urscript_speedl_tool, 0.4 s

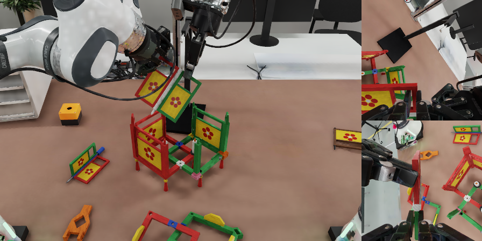R 24 390 745, -31 82 -47, 9 52 85, 7. L -38 357 758, 37 64 67, 55 -73 40, 8. Camera 817, 0 59 81, 100 -1 0

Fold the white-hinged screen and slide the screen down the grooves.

speedl(in_tool([-0.005, -0.010, 0.000, 0.12, -0.01, 0.42]), a=5) # right
rq_move(255) # right
speedl(in_tool([0.000, 0.000, 0.000, 0.00, 0.00, 0.00]), a=5) # left
rq_move(254) # left
